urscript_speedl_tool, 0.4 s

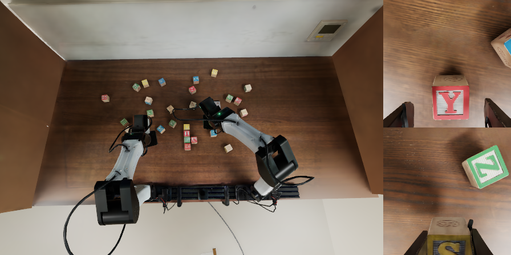R 105 873 301, -2 96 28, 100 0 7, 29. L -212 888 215, -6 97 24, 98 1 22, 54. Camera 933, 0 95 30, 100 0 0

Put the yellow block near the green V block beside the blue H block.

speedl(in_tool([-0.019, 0.000, 0.025, 0.00, -0.01, 0.00]), a=5) # right
rq_move(255) # right
speedl(in_tool([0.000, 0.002, 0.020, 0.00, 0.00, 0.00]), a=5) # left
rq_move(114) # left
